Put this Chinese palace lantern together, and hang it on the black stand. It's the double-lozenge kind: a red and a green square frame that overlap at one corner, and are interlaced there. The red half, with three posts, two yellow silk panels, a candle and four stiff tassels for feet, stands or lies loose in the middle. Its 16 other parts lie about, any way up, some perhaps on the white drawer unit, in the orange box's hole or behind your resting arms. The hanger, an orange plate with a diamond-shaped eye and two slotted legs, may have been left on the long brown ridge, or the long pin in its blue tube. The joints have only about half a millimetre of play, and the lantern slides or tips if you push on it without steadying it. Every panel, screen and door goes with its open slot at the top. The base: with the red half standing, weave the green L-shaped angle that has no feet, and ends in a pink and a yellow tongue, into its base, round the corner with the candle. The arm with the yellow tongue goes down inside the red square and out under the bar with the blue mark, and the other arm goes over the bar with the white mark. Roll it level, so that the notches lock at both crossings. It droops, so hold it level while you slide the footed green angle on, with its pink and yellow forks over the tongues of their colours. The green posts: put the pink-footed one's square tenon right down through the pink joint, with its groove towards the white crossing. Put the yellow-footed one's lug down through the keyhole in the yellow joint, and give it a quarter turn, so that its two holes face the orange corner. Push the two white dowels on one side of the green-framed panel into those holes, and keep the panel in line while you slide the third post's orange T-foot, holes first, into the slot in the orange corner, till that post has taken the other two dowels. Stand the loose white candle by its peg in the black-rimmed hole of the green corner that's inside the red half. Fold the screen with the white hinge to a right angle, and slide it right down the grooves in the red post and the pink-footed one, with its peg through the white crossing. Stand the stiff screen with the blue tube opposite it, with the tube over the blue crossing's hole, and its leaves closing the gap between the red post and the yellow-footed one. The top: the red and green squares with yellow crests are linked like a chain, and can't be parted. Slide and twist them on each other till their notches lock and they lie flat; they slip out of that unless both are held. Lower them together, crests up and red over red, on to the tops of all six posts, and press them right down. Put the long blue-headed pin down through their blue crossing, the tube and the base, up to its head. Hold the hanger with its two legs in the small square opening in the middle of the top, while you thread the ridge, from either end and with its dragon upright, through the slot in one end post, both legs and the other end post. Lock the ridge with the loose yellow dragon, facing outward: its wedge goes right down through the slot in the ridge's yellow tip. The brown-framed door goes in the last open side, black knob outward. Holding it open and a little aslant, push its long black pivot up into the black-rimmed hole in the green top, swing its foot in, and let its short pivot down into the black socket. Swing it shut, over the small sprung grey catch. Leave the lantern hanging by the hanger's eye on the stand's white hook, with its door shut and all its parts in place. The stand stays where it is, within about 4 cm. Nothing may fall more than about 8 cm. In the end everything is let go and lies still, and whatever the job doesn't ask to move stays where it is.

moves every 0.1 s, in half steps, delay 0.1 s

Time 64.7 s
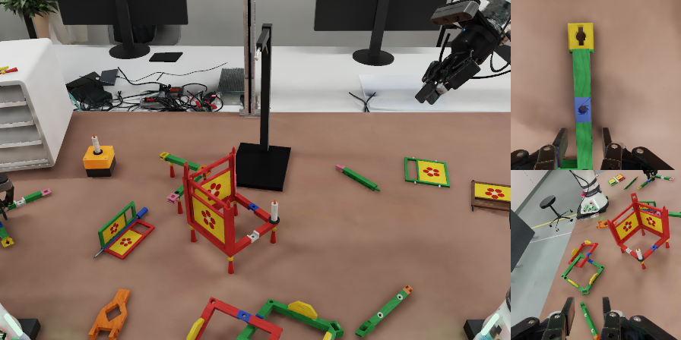C536 R584606452434562458481541589030e639534366 L327705468501600500423500436038e350544411

L500496498
L500496498
L500496498
L500496498
L500496498
L500496498
L500496498
L500496498500500500462
L500496498500500500462
L500496498500500500464
L500496498500500500481
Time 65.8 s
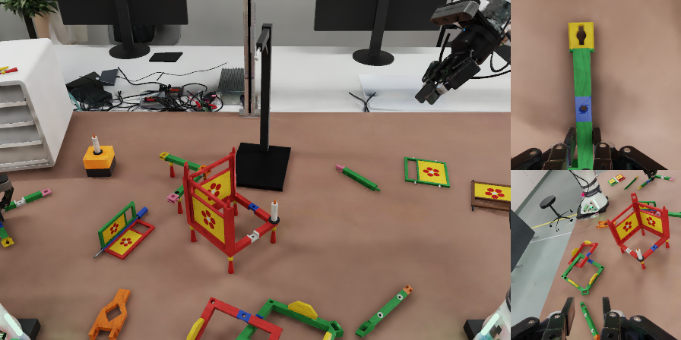C536 R584606452434562458481541589030e639534366 L327705468500600500423501436018e350544411

L502494494500500500484
L502494494498500500484
L502494494498500500484
L502494494
L502494494
L502494494
L502494494
L502476494
L502456494
L502440496
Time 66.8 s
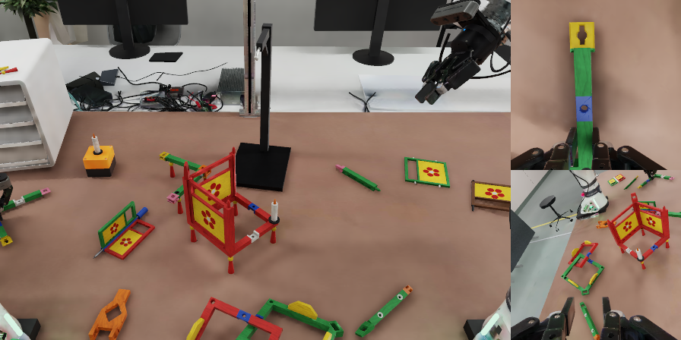C536 R584606452434562458481541589030e639534366 L326704468500600500423500436016e350543409

L502430496
L504446494
L508468492
L510488492
L510502494
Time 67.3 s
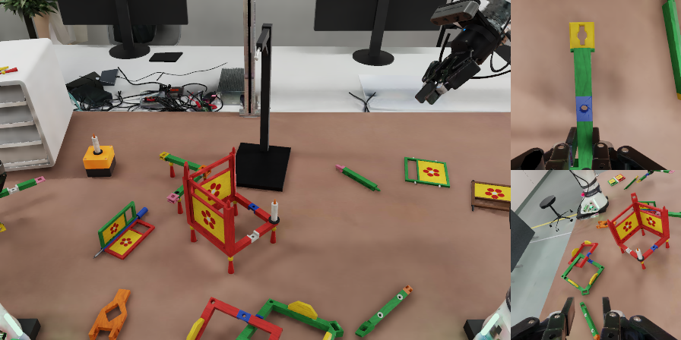C536 R584606452434562458481541589030e639534366 L325693469499600500423499436016e354538400

L510508496
L508506498
L506506500
L504504502
L502504504
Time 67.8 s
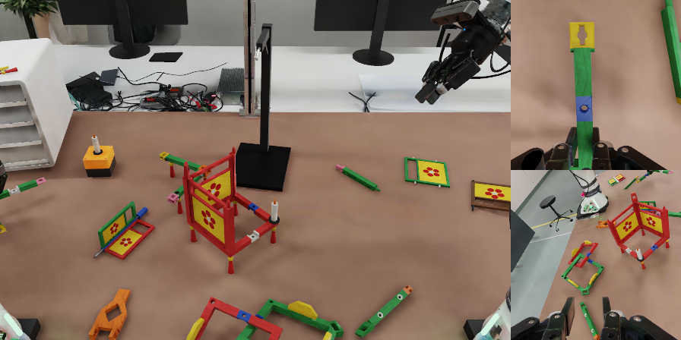C536 R584606452434562458481541589030e639534366 L327694467500600499423499436016e355538399

L500504504
L500504504
L498504502
L498504502
L498504502
